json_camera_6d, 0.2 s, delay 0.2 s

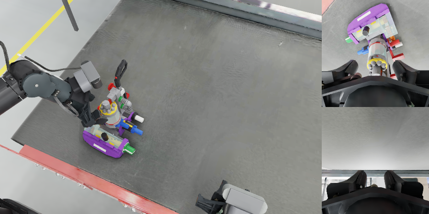R 178 205 552, 31 -38 87, -93 -33 19, 32. L -190 4 665, 37 29 88, -53 -72 46, 69. Camera 760, 0 -49 -87
{"right": {"position": [0.178, 0.205, 0.552], "rotation": [-0.217, 0.864, 0.454, -0.925, -0.330, 0.187], "gripper": 0.032}, "left": {"position": [-0.190, 0.004, 0.665], "rotation": [-0.765, 0.634, 0.116, -0.526, -0.718, 0.455], "gripper": 0.069}}

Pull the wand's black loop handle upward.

{"right": {"position": [0.178, 0.205, 0.552], "rotation": [-0.216, 0.864, 0.455, -0.925, -0.331, 0.189], "gripper": 0.033}, "left": {"position": [-0.186, -0.008, 0.658], "rotation": [-0.748, 0.643, 0.164, -0.528, -0.726, 0.441], "gripper": 0.070}}
